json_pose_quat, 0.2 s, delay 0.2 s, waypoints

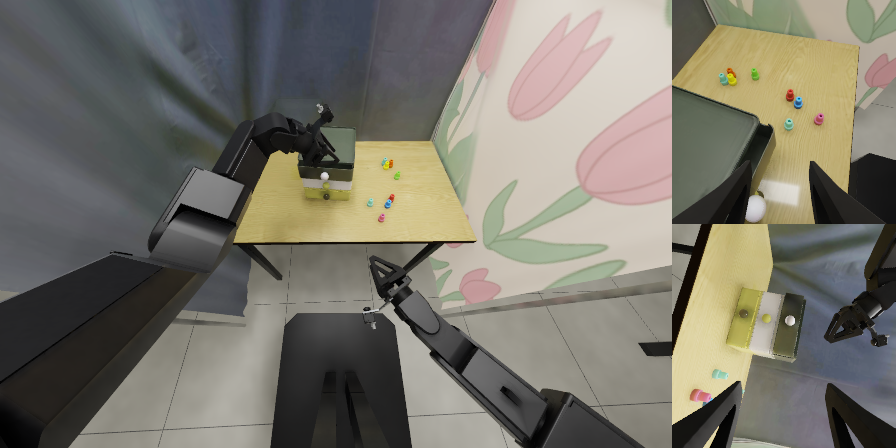R 368 -76 191, 83 55 -12, 3 17 99, 59. L 663 31 293, 23 -76 -60, -96 -28 -1, 40. Base. Camera 216 26 672, 49 -1 -87, 0 -100 0
{"right": {"position": [0.368, -0.076, 0.191], "rotation": [0.350, 0.310, 0.680, 0.565], "gripper": 0.059}, "left": {"position": [0.663, 0.031, 0.293], "rotation": [0.265, 0.716, -0.537, 0.359], "gripper": 0.040}, "base": [0.000, 0.000, 0.000]}

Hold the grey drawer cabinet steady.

{"right": {"position": [0.369, -0.076, 0.192], "rotation": [0.351, 0.310, 0.679, 0.565]}, "left": {"position": [0.663, 0.032, 0.292], "rotation": [0.261, 0.720, -0.533, 0.360]}, "base": [0.019, 0.005, 0.000]}
